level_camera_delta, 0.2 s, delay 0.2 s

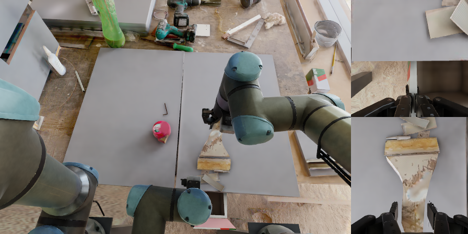R 143 656 301, -1 100 0, -99 -1 12, 49. L 48 793 44, 5 100 4, 100 -5 -6, 5. Camera 765, -1 89 46, 100 2 0

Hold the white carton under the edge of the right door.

R499499470501501500460 L501500500500500500495
